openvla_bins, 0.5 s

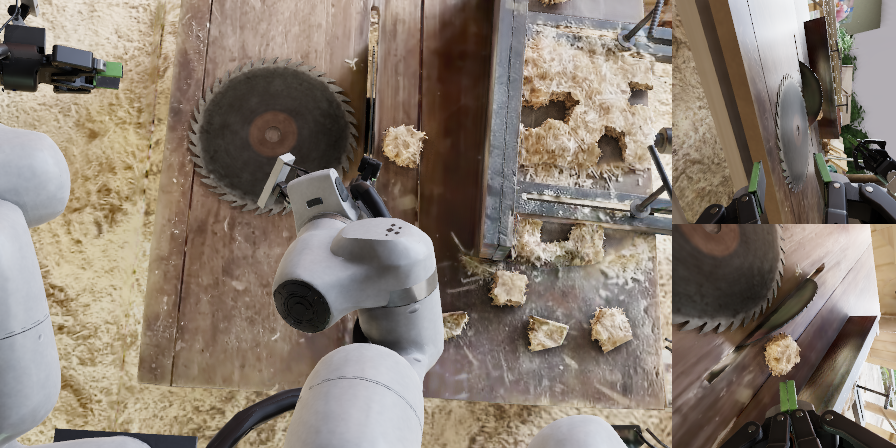R 48 -70 1151, 25 -47 85, 32 -79 -53, 1. L -351 -234 1267, 95 5 31, 31 -19 -93, 50. Camera 1215, 0 -28 -96

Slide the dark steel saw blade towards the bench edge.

112 132 175 130 163 69 1 142 132 163 110 187 125 147
